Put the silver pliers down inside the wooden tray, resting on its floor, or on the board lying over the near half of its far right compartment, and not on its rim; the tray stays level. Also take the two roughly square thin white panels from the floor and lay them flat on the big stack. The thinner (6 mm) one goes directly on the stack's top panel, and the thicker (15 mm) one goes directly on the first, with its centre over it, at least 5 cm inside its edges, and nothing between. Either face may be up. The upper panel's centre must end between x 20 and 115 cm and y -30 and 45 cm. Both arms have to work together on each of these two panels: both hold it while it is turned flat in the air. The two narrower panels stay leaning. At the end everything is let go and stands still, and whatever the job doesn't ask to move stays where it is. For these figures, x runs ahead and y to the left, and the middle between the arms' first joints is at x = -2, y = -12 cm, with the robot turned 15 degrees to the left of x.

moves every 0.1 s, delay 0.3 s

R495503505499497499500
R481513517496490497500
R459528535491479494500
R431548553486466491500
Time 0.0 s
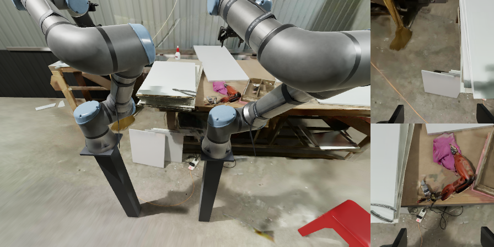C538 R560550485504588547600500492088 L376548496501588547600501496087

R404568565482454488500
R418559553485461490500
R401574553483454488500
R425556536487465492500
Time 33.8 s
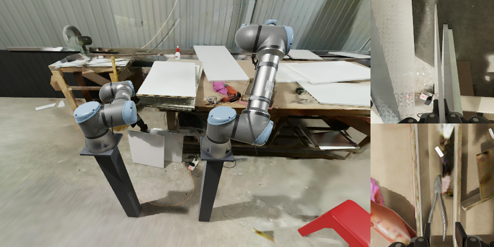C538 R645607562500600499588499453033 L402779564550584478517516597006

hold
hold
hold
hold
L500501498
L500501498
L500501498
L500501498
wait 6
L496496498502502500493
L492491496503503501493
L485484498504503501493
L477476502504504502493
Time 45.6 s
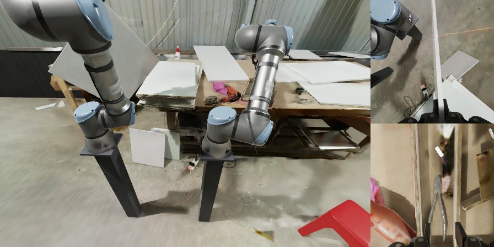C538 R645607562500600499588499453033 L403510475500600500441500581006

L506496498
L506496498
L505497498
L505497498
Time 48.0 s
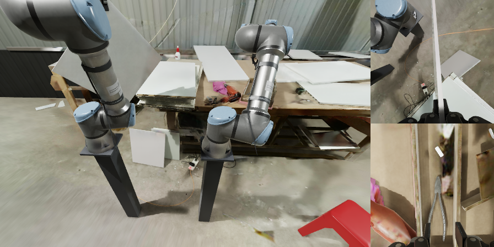C538 R645607562500600499588499453033 L408507474500600500439500579006

hold
R496501500500500501500
R483504499499498504500
R461507497498496508500
R434511493497494514500
R406512488496492520500
R379514480494490525500
R399511482495492521500
R382509474494491525500
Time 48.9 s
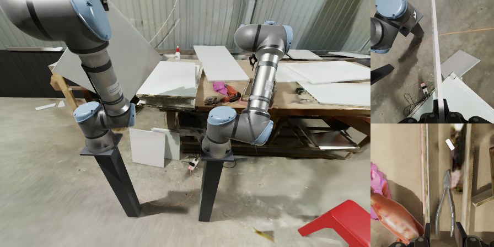C538 R635610561492600498589506455033 L408507474500600500439500579006

R364507463492490529500
R389504468494492524500
R369501456492492528500
R403499465493494521500
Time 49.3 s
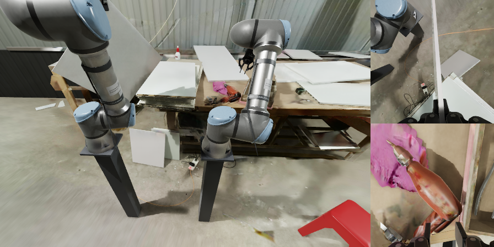C538 R607613556473596492590522462033 L408507474500600500439500579006

R380495451491494526500
R361490436488494532500
R385490445490495527500
R369484430487496531500
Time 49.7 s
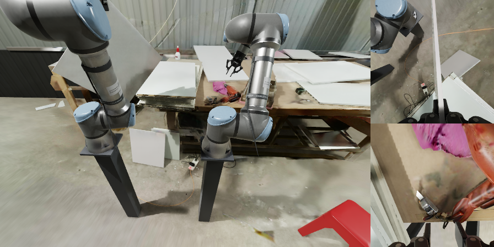C538 R579614548454587484585539465033 L408507474500600500439500579006

R405486446491498523500
R390481431488499527500
R380475417485501531500
R403479430487501525500
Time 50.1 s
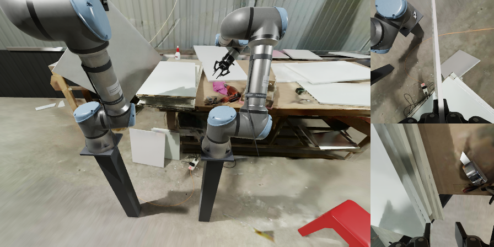C538 R548611534435571474575556464033 L408507474500600500439500579006

R396474419484503528500
R397472411481505529500
R420477428485504523500
R419475421482507524500
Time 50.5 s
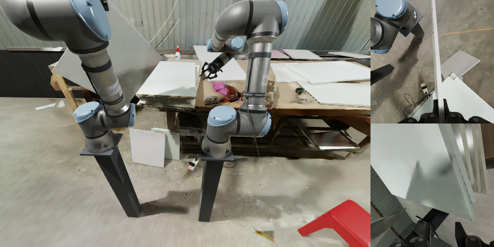C538 R525607519422554469563566459033 L408507474500600500439500579006

R425477418481509524500
R427478412478512524500
R434482410477515523500
R445488413476516520500
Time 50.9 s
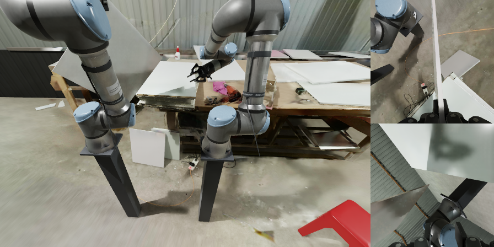C538 R500600498410529466543572445033 L408507474500600500439500579006

R458495420477517517500
R470502428479517513500
R480508437481516510500
R489512446483515507500
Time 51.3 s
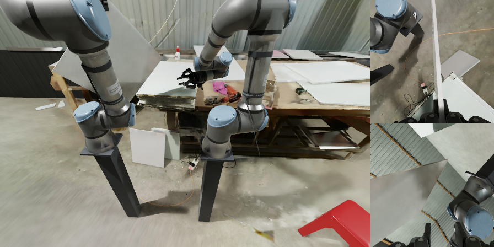C538 R485596480404507473525567430033 L408507474500600500439500579006

R495514456486513504500
R499513465489511503500
R500511475492508501500
R501507484495505501500
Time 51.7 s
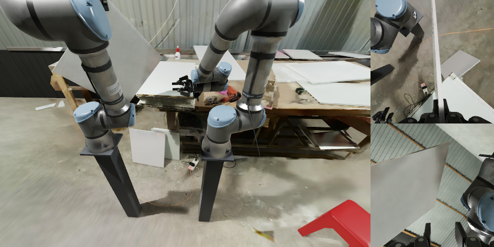C538 R479598464401494486508556418033 L408507474500600500439500579006

R501504491497503500500
R500502495
R500501498
hold
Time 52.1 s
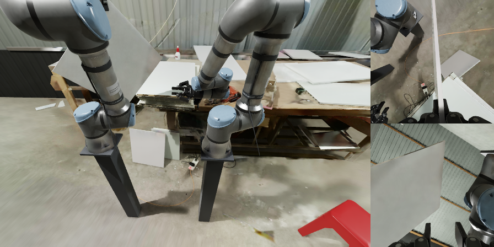C538 R479600457401491494501550413033 L408507474500600500439500579006

hold
hold
hold
hold
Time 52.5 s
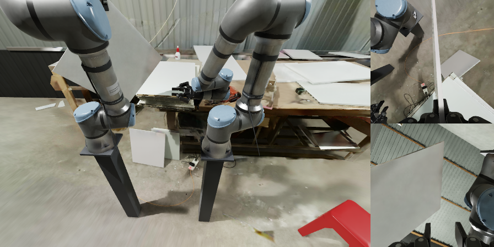C538 R479601456400491495500549413033 L408507474500600500439500579006

R498501502
R493505505498499501500
R484511511494498501500
R472519517490496502500
R460528521485495502500
R448538523482493503500
R438548521478492503500
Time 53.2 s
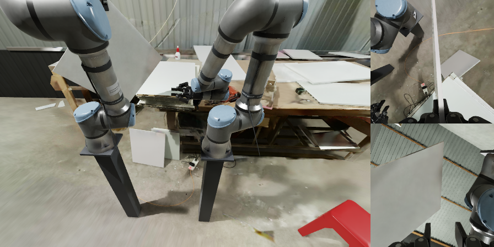C538 R477602458401491494501547412033 L408507474500600500439500579006

R430559516475491503500
R425568508472490503500
R424577498470489503500
R426583486469487503500
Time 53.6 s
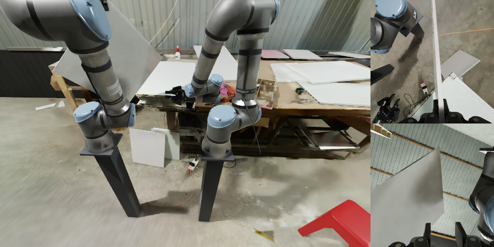C538 R466610463401488491504535406033 L408507474500600500439500579006

R432587474469487503500
R440588464469486502500
R450586456470486502500
R462581452472487501500
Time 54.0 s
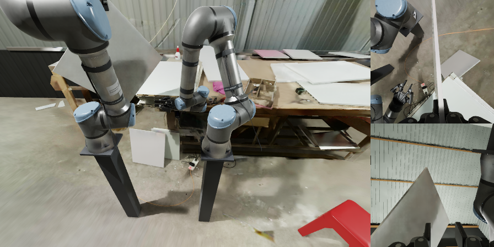C538 R448627464403482486512512401033 L408507474500600500439500579006

R473574451474488501500
R482564454477489500500
R490552460481491500500
R495538470486493500500
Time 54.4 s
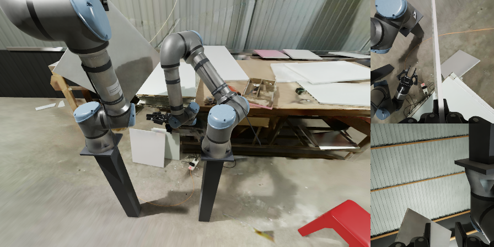C538 R434650453405475480525485404033 L408507474500600500439500579006

R498524480491496500500
R499514489495497500500
R500507494
R500504497
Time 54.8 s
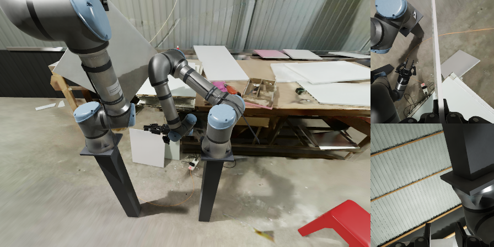C538 R431661445407471477531471410033 L408507474500600500439500579006

R500502499
hold
hold
hold
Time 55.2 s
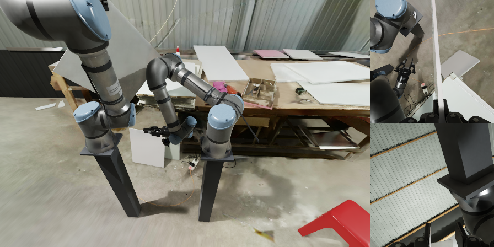C538 R431663443407471476533469411033 L408507474500600500439500579006

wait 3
R496499504500501502500
R484497514500502506500
R468493527499502513500
R451486541498502521500
R438478553496501529500
R433469560495500536500
